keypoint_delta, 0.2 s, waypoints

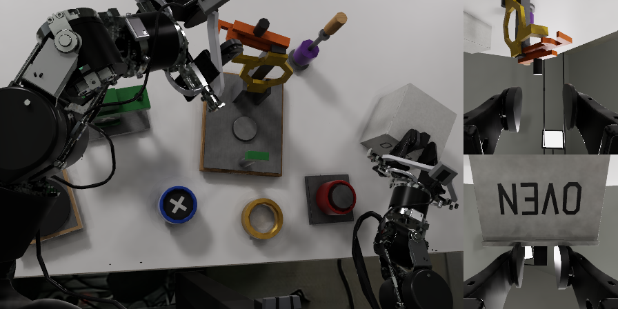R 497 598 152, 48 9 87, -87 -1 49, 35. L 101 448 234, 74 47 48, -55 0 84, 45. Camera 707, 24 95 18, 97 -25 0

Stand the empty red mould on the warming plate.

R500497498503495499496495503 L503501498498500503503500496
